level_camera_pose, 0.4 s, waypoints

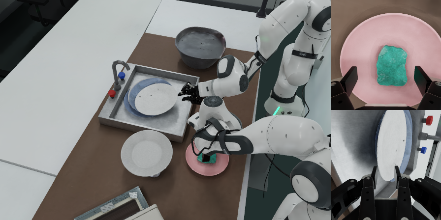R 83 1053 946, -70 63 34, -59 -78 22, 33. L 172 1119 664, 1 100 -3, 2 3 100, 82. Camera 1192, 0 77 63, 100 0 0
R521763486430563534441422522033 L543780416501600497502503600082

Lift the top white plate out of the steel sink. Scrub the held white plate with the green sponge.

R518771486428561533442421521033 L549782418500600500500500600082
